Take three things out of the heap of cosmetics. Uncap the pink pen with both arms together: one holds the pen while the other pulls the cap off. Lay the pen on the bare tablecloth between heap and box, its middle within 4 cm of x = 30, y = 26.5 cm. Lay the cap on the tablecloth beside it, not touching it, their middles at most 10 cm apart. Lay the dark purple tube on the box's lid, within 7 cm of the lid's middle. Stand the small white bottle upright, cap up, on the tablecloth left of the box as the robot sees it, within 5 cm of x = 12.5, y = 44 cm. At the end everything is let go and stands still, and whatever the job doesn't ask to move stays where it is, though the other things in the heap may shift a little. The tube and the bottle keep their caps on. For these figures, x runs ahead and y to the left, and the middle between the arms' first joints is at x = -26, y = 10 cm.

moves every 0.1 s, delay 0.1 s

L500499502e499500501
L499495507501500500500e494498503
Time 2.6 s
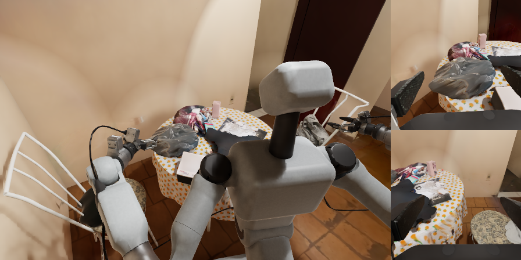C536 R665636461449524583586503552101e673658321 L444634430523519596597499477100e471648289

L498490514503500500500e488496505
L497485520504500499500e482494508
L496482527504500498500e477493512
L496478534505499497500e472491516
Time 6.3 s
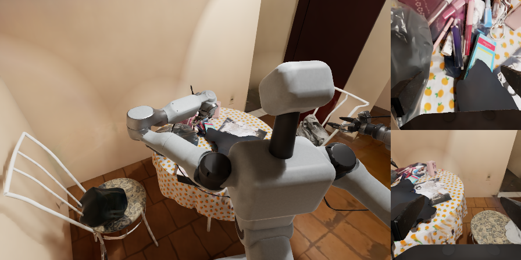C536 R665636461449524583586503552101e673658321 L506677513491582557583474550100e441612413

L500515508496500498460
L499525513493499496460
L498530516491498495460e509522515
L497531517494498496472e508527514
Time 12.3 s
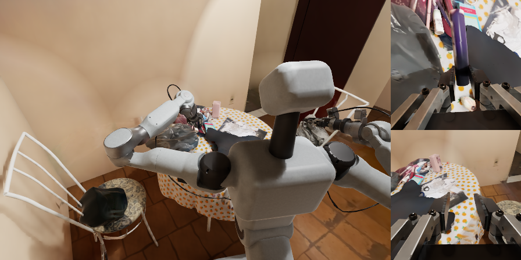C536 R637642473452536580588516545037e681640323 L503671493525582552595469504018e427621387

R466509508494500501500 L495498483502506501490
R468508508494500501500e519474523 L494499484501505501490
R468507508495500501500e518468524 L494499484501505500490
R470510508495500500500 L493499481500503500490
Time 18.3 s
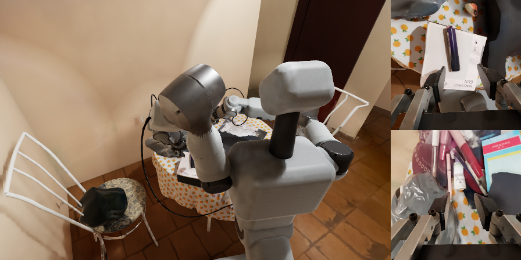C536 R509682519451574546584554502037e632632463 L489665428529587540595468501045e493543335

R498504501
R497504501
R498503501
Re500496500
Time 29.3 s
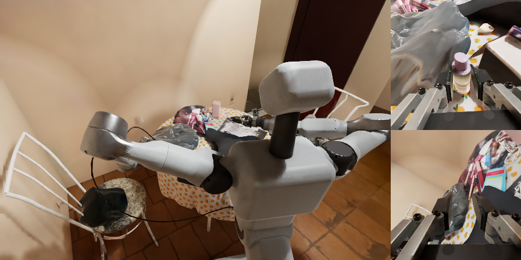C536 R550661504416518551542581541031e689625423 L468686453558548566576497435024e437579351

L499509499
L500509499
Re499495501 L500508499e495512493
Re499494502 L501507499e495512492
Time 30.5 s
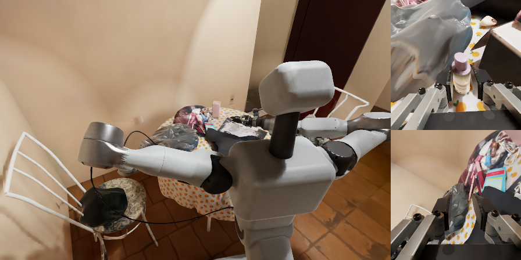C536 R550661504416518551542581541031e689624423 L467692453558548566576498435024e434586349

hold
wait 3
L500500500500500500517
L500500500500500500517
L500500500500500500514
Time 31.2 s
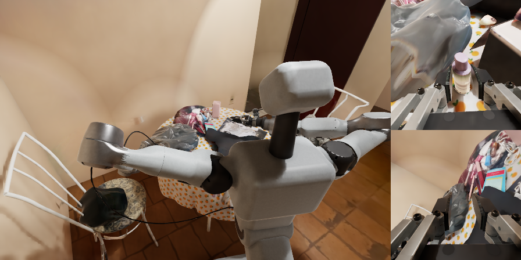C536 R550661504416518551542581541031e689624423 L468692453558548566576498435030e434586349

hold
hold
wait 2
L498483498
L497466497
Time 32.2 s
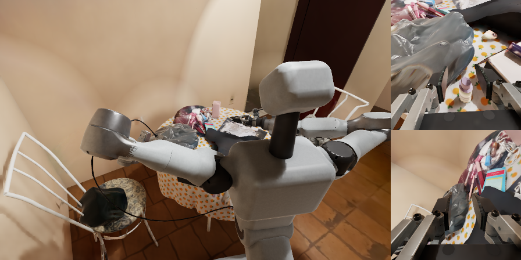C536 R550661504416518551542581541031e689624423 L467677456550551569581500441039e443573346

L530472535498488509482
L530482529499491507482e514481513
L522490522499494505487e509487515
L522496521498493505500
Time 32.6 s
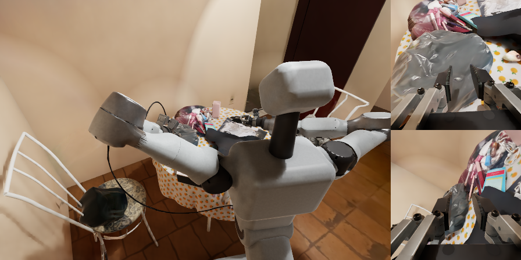C536 R550661504416518551542581541031e689624423 L475667470530558576590510457024e450563348

L520497526498490507500
L527500526498491507500
L527502527498491507500
L527505527498491507500
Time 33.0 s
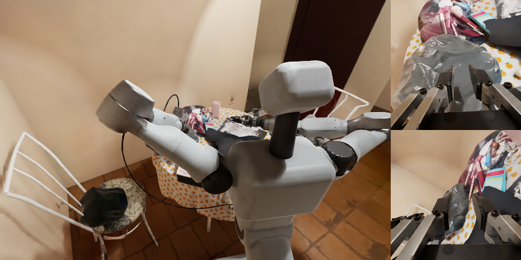C536 R550661504416518551542581541031e689624423 L482666481511562578594518472022e452560359

L527505528498491507500
L525510528498490507500
L523512531498490508500
L519512523498493506500
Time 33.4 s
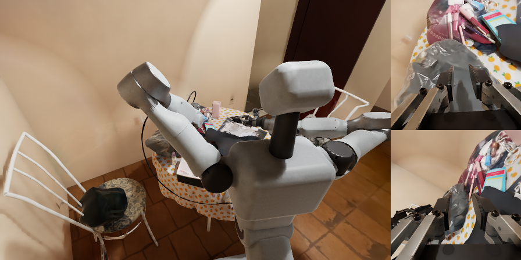C536 R550661504416518551542581541031e689624423 L489669492491563577595528488022e459557382

L516514524499495504500
L511519526498494504500
L511522528498494504500
L510515521499496503500
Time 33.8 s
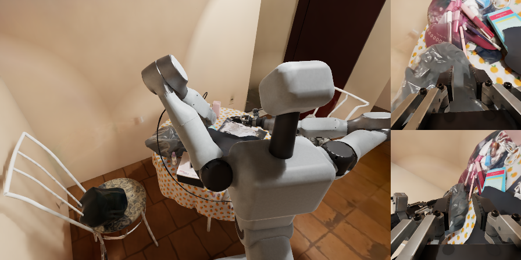C536 R550661504416518551542581541031e689624423 L494675502480564574594534496022e470558402

L507515516499496502500
L504515514500496502500e504517525
L503515513500497502500e500519523
L504513510499498501500
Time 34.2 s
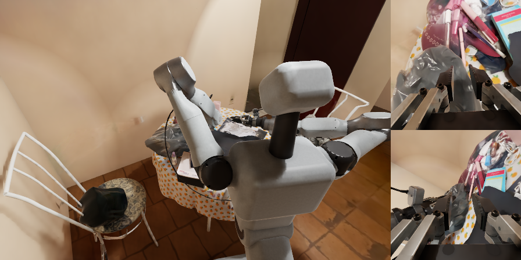C536 R550661504416518551542581541031e689624423 L496681509473563572592538502022e476562414

L504509509499498501500
L503507507
L502506505500498501500e494513509
L501505504e491513507
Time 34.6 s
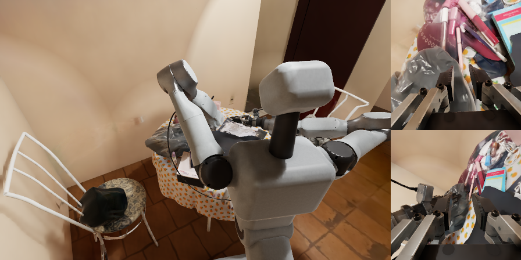C536 R550661504416518551542581541031e689624423 L497685512469563571592540504022e477566419

L504506504
L502504504
L502503504500499501500
L502503504
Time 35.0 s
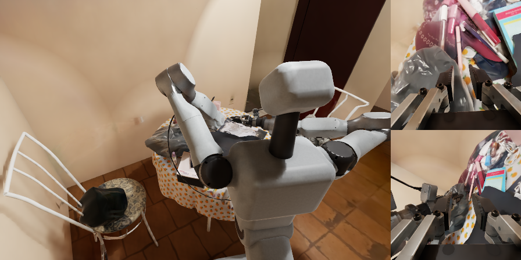C536 R550661504416518551542581541031e689624423 L497687514468563571591540505022e475570422

L503502502e494508503
Le492507501
L502500501
L502500501
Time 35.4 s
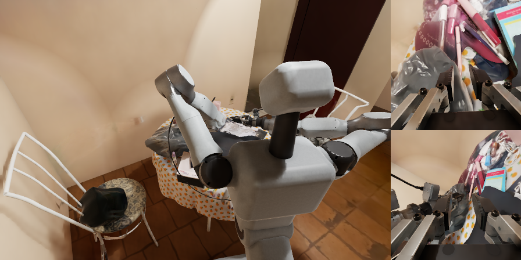C536 R550661504416518551542581541031e689624423 L497688514467563570591541506022e474572423

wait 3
L495510509
L490521519499499500500
L489518514
L491514513e494516508
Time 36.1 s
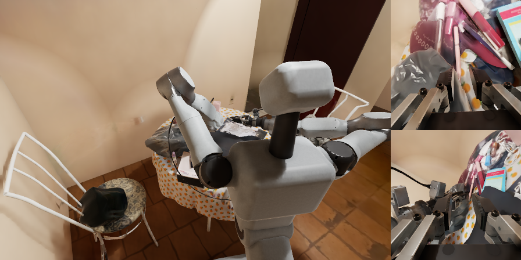C536 R550661504416518551542581541031e689624423 L496692519467564570591540506022e474576426

L491516516e492519509
L489519516
L490517515
L492512511
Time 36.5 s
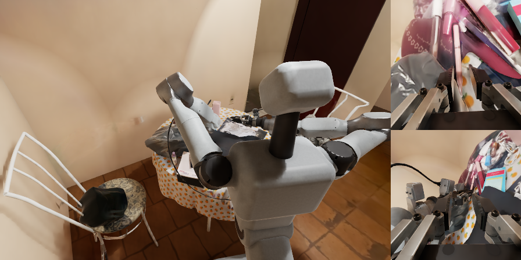C536 R550661504416518551542581541031e689624423 L493698525467564570591540506022e473582430

L495509506
L498504503500500500478
L499502500500500500478e495504500
L498502499500500500487e495503499
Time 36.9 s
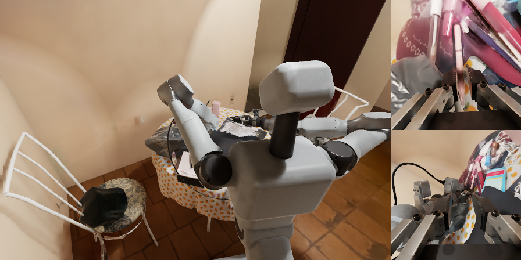C536 R550661504416518551542581541031e689624423 L491701527467563570591541506011e473585431

L499501499499500500492
L499501499499500500492
L499501499500500500492
L503490496
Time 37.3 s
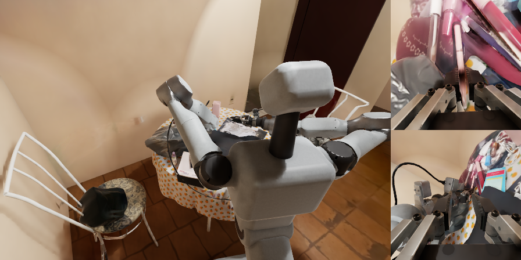C536 R550661504416518551542581541031e689624423 L491701527467564570591541506008e472585431

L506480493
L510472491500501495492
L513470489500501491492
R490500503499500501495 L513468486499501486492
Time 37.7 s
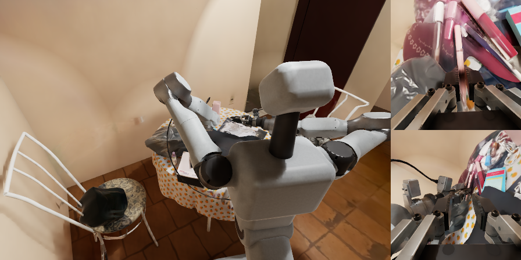C536 R550661504416518551542581541031e689624424 L494694524470565570593537505008e470581426

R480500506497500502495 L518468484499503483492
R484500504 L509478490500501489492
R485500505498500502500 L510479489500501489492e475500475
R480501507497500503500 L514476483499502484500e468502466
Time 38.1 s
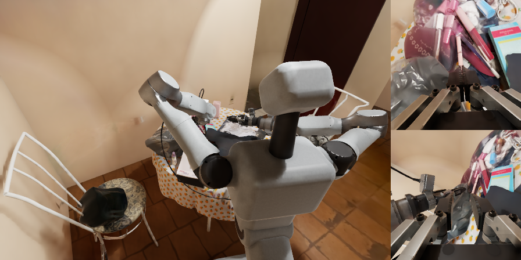C536 R544661505415517550540583538026e685624429 L499684519485571569598519502001e459576414

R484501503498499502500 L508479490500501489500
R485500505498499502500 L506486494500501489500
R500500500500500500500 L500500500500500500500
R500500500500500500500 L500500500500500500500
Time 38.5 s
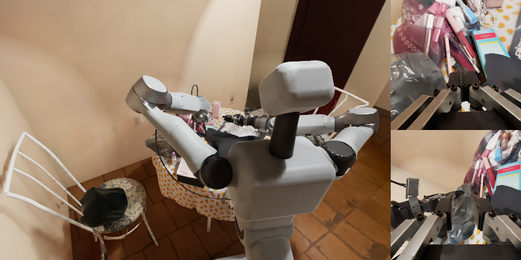C536 R538661507414516549537586536026e681625434 L501678515497573568600504500000e451577406

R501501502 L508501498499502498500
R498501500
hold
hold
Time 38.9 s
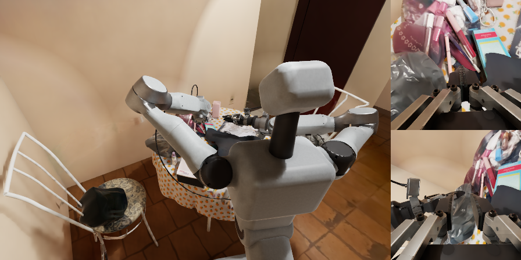C536 R538662507415516549537586536026e681625434 L502679514498573568600503499000e452577407

L495512505501498504522
L490526510502496508522
L494524505500498506518
L493524505500498506506
L488527511502496509500
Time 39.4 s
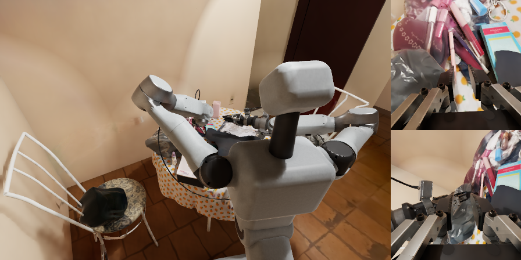C536 R539662507415516549537586536026e681625434 L500685517490571569599511504020e455579413

L493524505500498506500
L495519507500499503500
L494517514
L494521514
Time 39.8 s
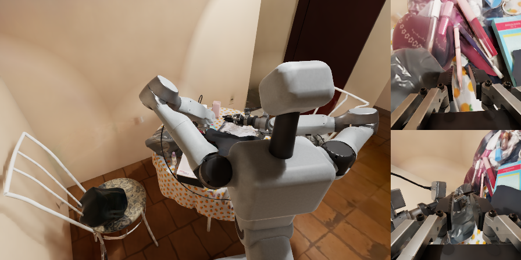C536 R539662507415516549537586536026e681625434 L497694521483569570598517507021e459582420

Re499495502 L494519514
Re498495502 L496512512
L497509507
L498505503500500501478
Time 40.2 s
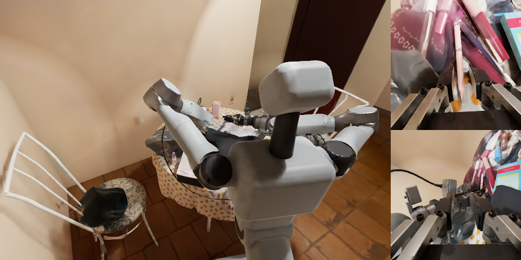C536 R539662507415517549537586536026e681624434 L496699526482569570598517508021e461586424

L499503501500500501478
L500501500500500501487
L500501500500500501492
L500501500500500501492
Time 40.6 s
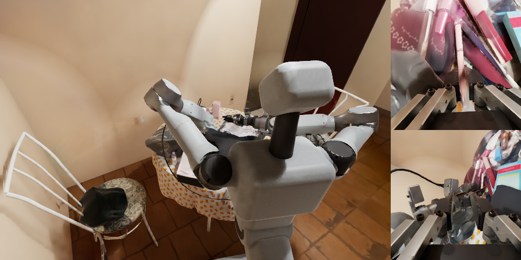C536 R539662507415517549537586536026e681624435 L495700526482569570598518508008e462587425

L500501500500500500492
L500492493
L501482486
L504471483500501496492
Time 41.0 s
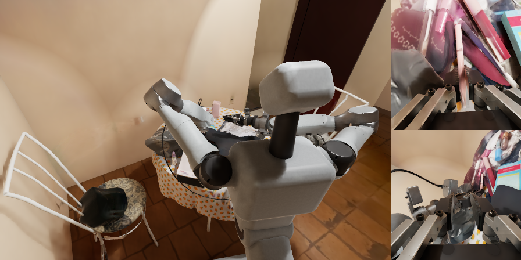C536 R539662507415517549537586536026e681624435 L496699524482569570598518508008e461586423

L508466484499502491492
L506475491500501493492e481494476
R492500503499500501500 L508474493501501491492e480498475
R484500505498499502500 L513472489499503487492
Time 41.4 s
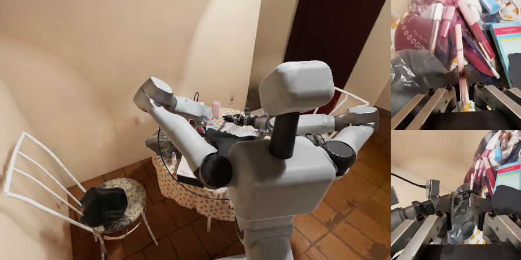C536 R538662507415516549537586535026e680624435 L498689519490571569599509505008e454582413

R484500504498499502500 L510469492500502487492
R483500506497500502500 L510472491500502485492
R478500507497500502500 L511475487499503482492
R475500508497499503500 L507476488500503481492
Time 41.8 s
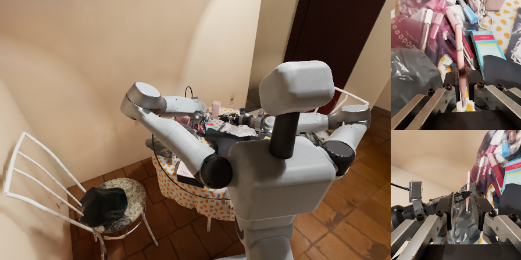C536 R531662509414516548534588532026e675624440 L502679514508573568599488501008e445583402

R477501509496499503500 L506480490500503481492
R487501506 L503489494500502488492
R488499505499500501500 L502490496500501490492
R486500505498500502500 L504489494499502488492
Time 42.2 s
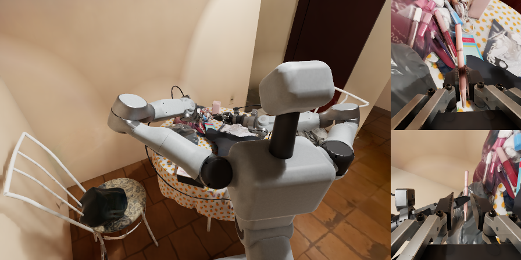C536 R523662511412515546531591529026e669626446 L504673510526570566594467497008e437588391

R485500505 L501488494500501488492
R493500504 L500491498500500493492
R494500504499500501500 L502493497500501494492
R493500504e495509503 L503492497500501494492
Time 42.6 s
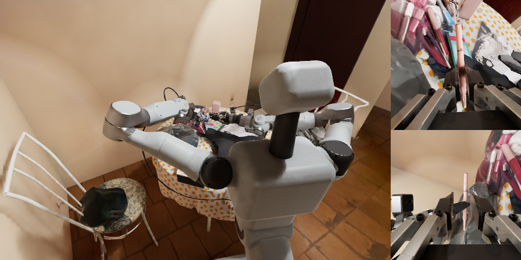C536 R518662512412514545529592528026e665627449 L505670508537567565589455495008e433592386

R492500503498500501500e495509503 L500494497500501494492
R494500502 L501494498500501495492
R495501502 L500495499500500496492
R496501502 L501495498500500496492
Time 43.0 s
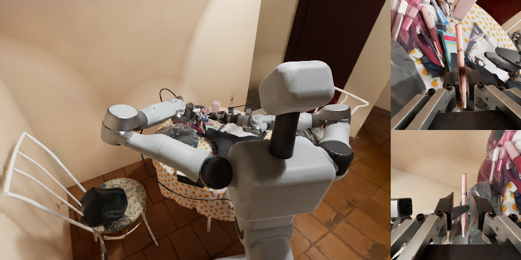C536 R515662513412514545528592526026e663629450 L506668507543564564586449494008e432594384

R496500503499500501500 L501496498500500495492
R495500503 L501496498500501495492
R497500502 L500497499
L499498500
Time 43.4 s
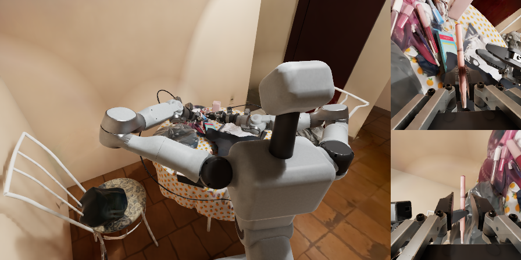C536 R513662514412513545527593525026e662630451 L506667506547561563582444493008e431596383

hold
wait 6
R491503507499500500500
R481505514498499500500
R479505513
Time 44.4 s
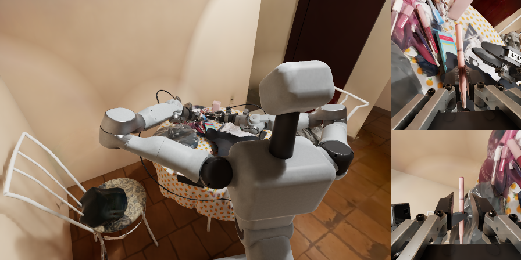C536 R511663515411514544527593524026e660630452 L506667506548561563582443493008e431596382

R484503512
R489502507
R492501505
R496500503500500500473e497507501
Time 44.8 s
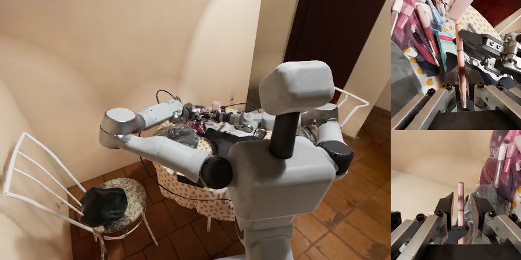C536 R505664519411514544527593524026e653632456 L506667506547561563582443493008e431596382

R498500500500500500473e500506500
R500499500500500500484
R500500500501500500492
R500500500501500500492
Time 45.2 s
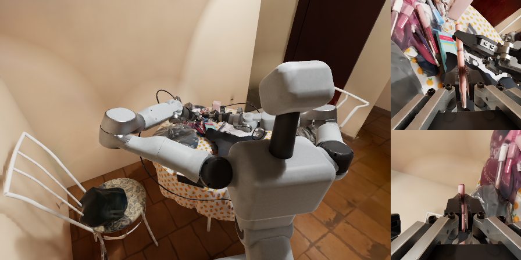C536 R504664520411514544527593524008e653633456 L506667505547561563582443493008e431596382

R500500500500500500492
R500499504 L500500498
R500498508 L500501495
R500496515 L501501493
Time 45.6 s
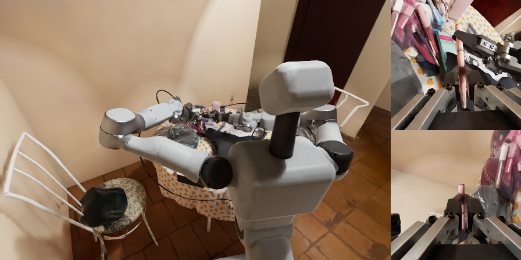C536 R504664520411514543527593524008e652633456 L506667505547561564582443493008e431596382

R502496520 L503503492e500497496
R505496524501503500492 L505504491e501496497
R505497518 L505503493
R500498508 L501501497
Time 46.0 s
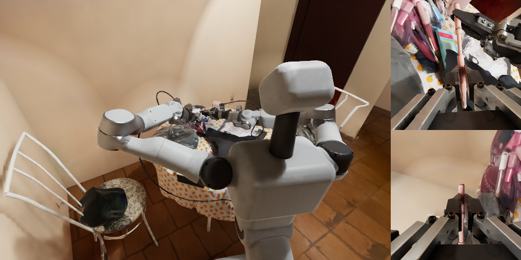C536 R504663525411514544527593524009e651633457 L506667503547561564582443493008e430596380

R499498507e498505500 L500501498
R499498507e498506500 L500500498
R499499506 L500501498
R499499505 L500502497
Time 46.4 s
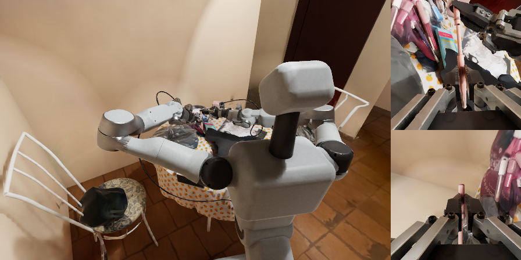C536 R504662528411514544527593524009e650634457 L506667502548561564582443493008e430596379

R499498505 L500502497
R498497505 L500501498
R498497503
R499497502
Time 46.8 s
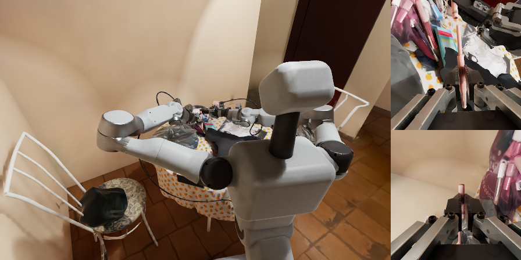C536 R504662530412515544527593524009e650634457 L506667502548561564582443493008e430596379

R499498500 L499502499
R499498500
R499498499 Le502495501
R499498499 Le502495501
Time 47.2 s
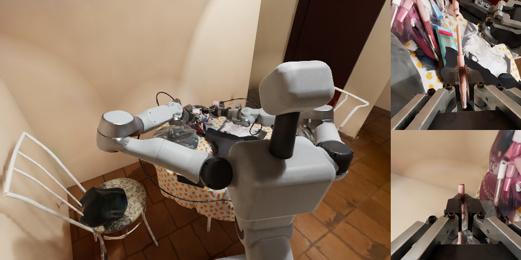C536 R504662530412514544527593524009e649634457 L506668501547561564582443493008e430596379

R499498500
R499498500
hold
hold
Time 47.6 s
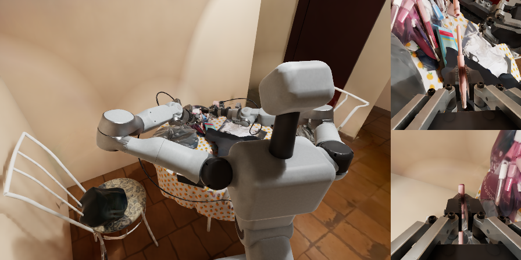C536 R504662530411514544527593524009e649634457 L506668501547561564582443493008e430595379

hold
hold
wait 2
R513502493500499495492 L500504499497497505492
R527504487500499490492 L499508498495495510492
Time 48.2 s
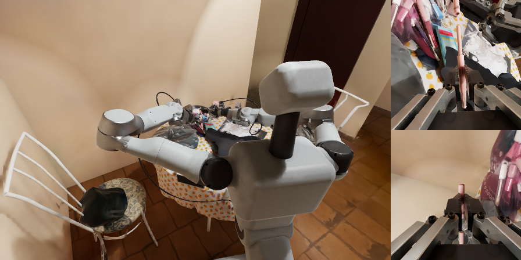C536 R504662530411515544528593524009e650633457 L506669501546562563583444495008e431594379

R532503486501499488492 L501507497495496511492
R530504482501498488492 L500508498495496512492
R530504481501498488492 L499509498494495514492
R523503487500499491492e519496488 L501506498496497510492
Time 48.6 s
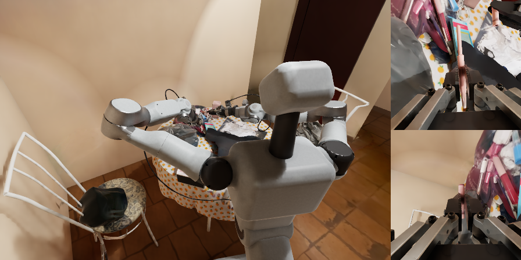C536 R517663525414530543542587525009e660626452 L505673501530574561591459506008e435587385

R520503487500498491492e516499489 L501507498495496511492e512490519
R524505484500498490492 L498512497493493514492e517489527
R526505485501499487492 L503511498493494515492
R522505485501498485492 L501512498493495515492
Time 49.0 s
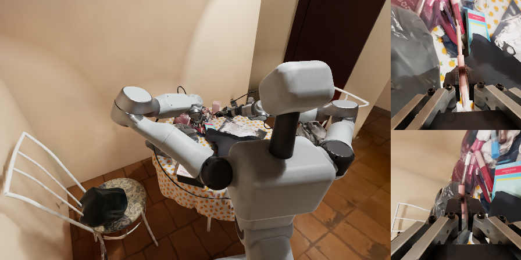C536 R526665519419542541555580525009e667623448 L505677500510583555596477517008e442581394

R517506485501497484492 L499510499493495513492e517500530
R517506487501498484492e502491498 L499509499494496511492e502522528
R514506487501498486492e500495500 L502509500495496510492
R511504488501498488492 L503510500495496510492
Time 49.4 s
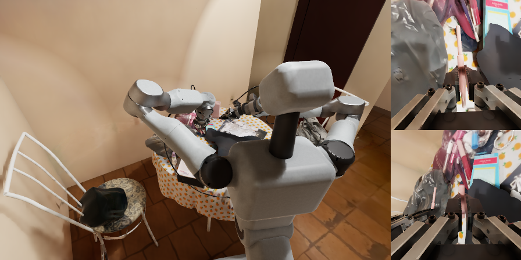C536 R533668514430560539571565528009e668617446 L503681499489588547597498525008e449582407

R511505490501499489492 L503512500494495510492e507533535
R508504490500499490492 L502515500494494511492e512532535
R508506491500499491492 L502525502496497506492
R507504493500499491492e496502503 L500533503
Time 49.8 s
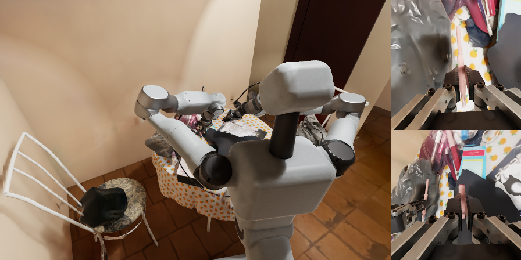C536 R537669510439569538579554529009e667614447 L504686498473588539594515531008e452592419

R507505493500499492492e497505503 L493537503
R504503493500498495492 L492538502e495527507
R505504494500499495492 L495527501e495524505
R505504495500500494492 L498518499
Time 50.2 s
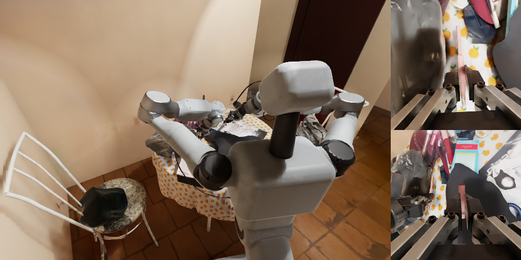C536 R540671508446575537584545530009e666614448 L503699499472588539594516531008e452600423

R504504495500499495492 L499506501501500500514
R504503496500499496492e498506502 L498502501501500500510
R505503497500500496492e498508502 L499490500500500500508
R502503496500499497492 L499480499e496499495
